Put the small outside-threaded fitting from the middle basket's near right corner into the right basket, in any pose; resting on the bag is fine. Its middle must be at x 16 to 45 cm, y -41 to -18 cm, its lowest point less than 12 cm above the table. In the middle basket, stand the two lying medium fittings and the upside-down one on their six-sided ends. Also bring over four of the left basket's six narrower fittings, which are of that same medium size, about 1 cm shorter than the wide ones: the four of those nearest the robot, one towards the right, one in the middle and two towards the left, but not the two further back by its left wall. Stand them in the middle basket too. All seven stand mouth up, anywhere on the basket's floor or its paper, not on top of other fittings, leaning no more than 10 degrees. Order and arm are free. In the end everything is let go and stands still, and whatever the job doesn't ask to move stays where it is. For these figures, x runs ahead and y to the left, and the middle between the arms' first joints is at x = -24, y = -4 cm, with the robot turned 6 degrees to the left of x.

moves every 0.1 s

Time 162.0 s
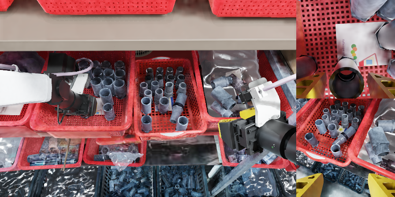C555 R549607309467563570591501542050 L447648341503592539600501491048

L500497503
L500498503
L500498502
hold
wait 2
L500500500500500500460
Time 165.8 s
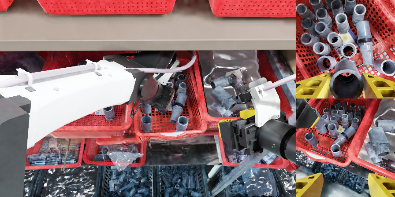C555 R549607309467563570591501542050 L509626338525584548587503450033

L501515497495501500490
L497515493495500501490
L497509494497500501490
L496507494
L496507495
L496507495
L496507495
L496507495
L496507495
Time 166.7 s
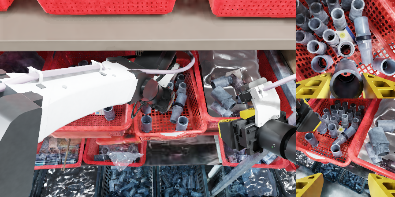C555 R549607309467563570591501542050 L509628338525586545586501449033

L496507495
L497505496
L499503498
L499501500
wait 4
L501502500
L502505500
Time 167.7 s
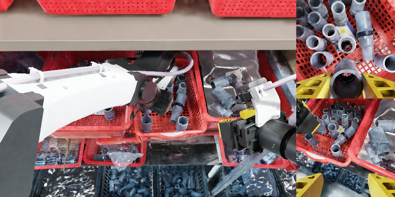C555 R549607309467563570591501542050 L508630337524587543586501449033

L502508500499500500490
L503510501
L504511502499499499490
L504511502499499499490
L503512502
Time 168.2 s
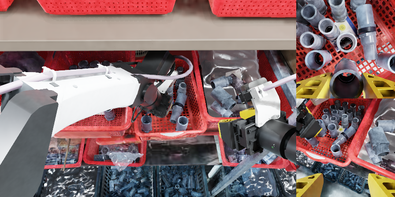C555 R549607309467563570591501542050 L508635337523588541586501449033

L503512502499500500490
L503513501
L503514502499499500490
L503512503
L503513502499499500490
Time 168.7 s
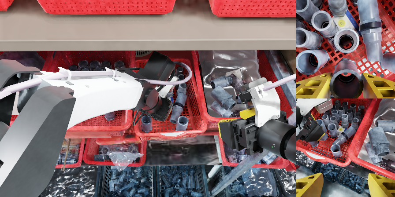C555 R549607309467563570591501542050 L508641337522589539586501449033

L503512502
L503512502
L504510503500500499490
L503510502
L503509502
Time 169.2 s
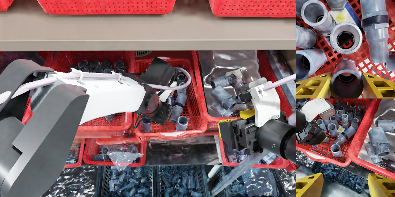C555 R549607309467563570591501542050 L508646337521590537586501449033

L503506503500499500490
L502503502
L502501502
L503499503
L503499503
L503499503
L503499503
L503499503
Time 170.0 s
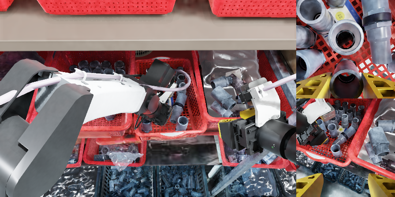C555 R549607309467563570591501542050 L508648337521591537586500449033

L503499503
L503499502
L502499502
L502499501
L501499501
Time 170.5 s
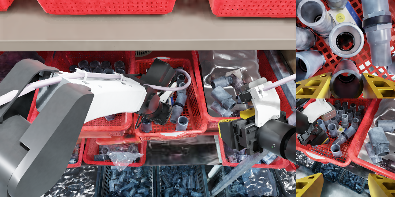C555 R549607309467563570591501542050 L509648337521591537587500450033

hold
L500499501501500500514
L500500501501500500509
L500500501500500500507
hold
L500497501
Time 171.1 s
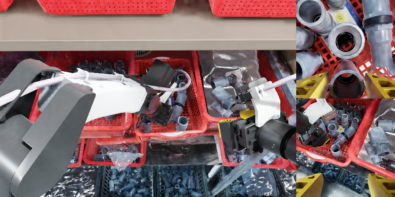C555 R549607309467563570591501542050 L509648337521591537587500450042

L500497500
L500497500
L500497500
L500497501
L501497501
L501497501
L501497501
L500498501
L501498501
L501498500
L501498500
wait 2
L505484507504500498500
L509469515507500496500
L509464514506501496500
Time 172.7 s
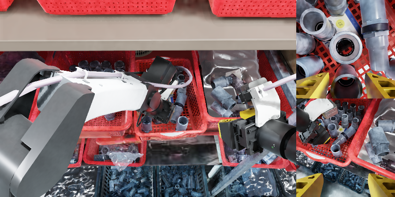C555 R549607309467563570591501542050 L510645339522590538587500450042

L507464509504502497500
L497467497502499499500
L489470489502496501500
L481466489507488501500
L473467490510482501500
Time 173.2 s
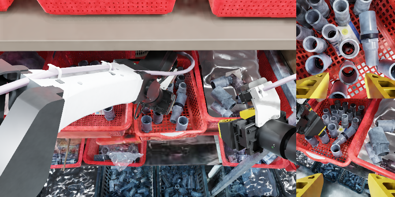C555 R549607309467563570591501542050 L507632339521587544589502455042

L468474491511477502500
L467479492511476502500
L462485493510475502500
L458488494509474502500
L452492495508473501514
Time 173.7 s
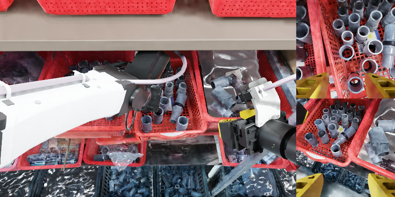C555 R549607309467563570591501542050 L497624336507581558598507480042

L447495496507472500514
L441499497505471499507
L436502499504471499500
L435506499503472498490
L435509498502472497490
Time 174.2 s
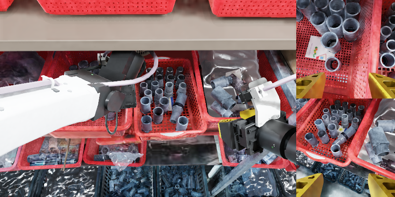C555 R549607309467563570591501542050 L476624336486578561598505517048

L434516498501473497495
L434521497499473497500
L431525497498473497500
L430529498498473497500
L436528506499476497500
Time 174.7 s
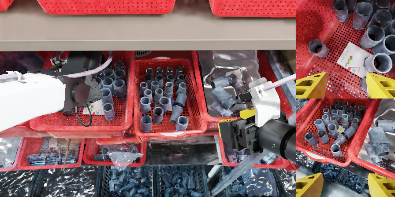C555 R549607309467563570591501542050 L450628339470578555586497551046

L444527512499479497500
L461525512499486498500
L476520514501492499500
L488522500498496500500
L493527487494498500500
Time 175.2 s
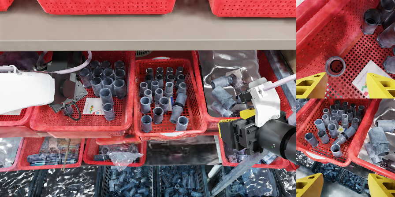C555 R549607309467563570591501542050 L437635343463579550577496564046

L495522485494499500500
L495520486494499500500
L495518488495499500500
L495517489495499500500
L495517489495499501500
L495517489495499501500
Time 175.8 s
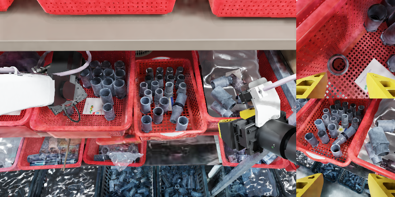C555 R549607309467563570591501542050 L437637341463580548577497564046

L496515490496499501500
L497509494
L499503498
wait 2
L499500501
L498501501501499503500
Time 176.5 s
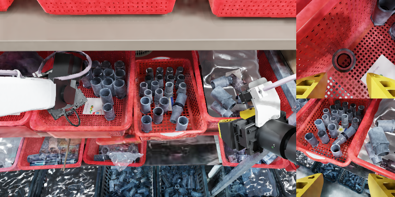C555 R549607309467563570591501542050 L436640340463581545576499564046

L497503501501498505500
L497504501501497506500
L497505501501496507500
L496505502502496507500
L497507505502498505500
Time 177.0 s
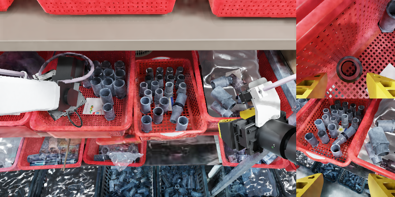C555 R549607309467563570591501542050 L433643341455577545573502568046

L498508506502500504500
L498509505
L497509504
L497508503
L497506504499502501500
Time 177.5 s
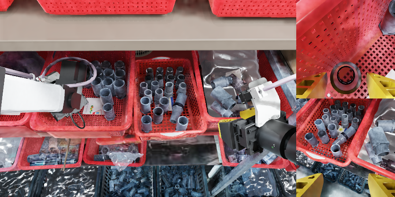C555 R549607309467563570591501542050 L433646343454576547573502569046

L497502503
L498500503
L498500502
L498500502
L498500502
L498500502
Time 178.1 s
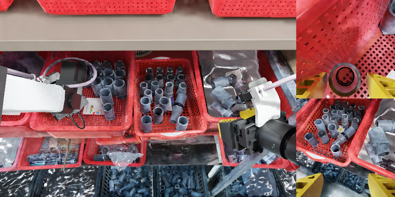C555 R549607309467563570591501542050 L433647343454576547573502568046

L498499502
L497499502
L497499502
L497498502
L497498502
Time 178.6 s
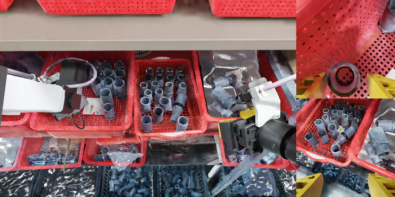C555 R549607309467563570591501542050 L433647343455576547574503567046

L497498502
L497498502
L497498501501499501489
L497498501501499501489
L499498501501500501495
L501498501
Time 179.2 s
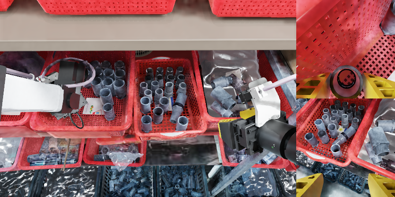C555 R549607309467563570591501542050 L432647343455576547574502567035

L501498501
L501498500
L501498500500500501465
L501499500500500501465
L502499500500500500467
